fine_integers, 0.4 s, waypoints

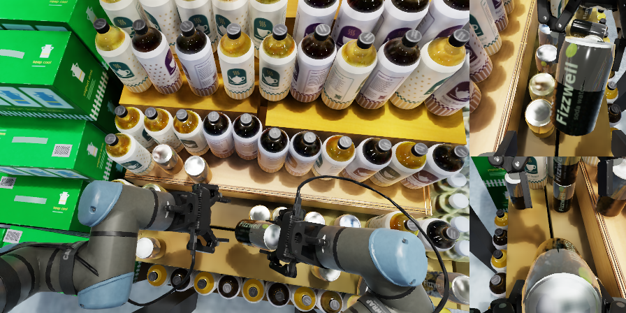R 322 -51 275, 6 63 -78, 100 -9 0, 63. L 347 48 283, 6 -64 -77, -100 -10 1, 87. Camera 288 -30 950, 31 12 -94, 14 -99 -8
32232,-5072,27485,-19231,-17481,-6777,6314,34696,4752,28324,19160,-17343,6873,8696

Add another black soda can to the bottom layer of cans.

28451,-3961,20951,-25069,-15525,-3917,2252,36278,14515,28081,24191,-15812,4663,8729
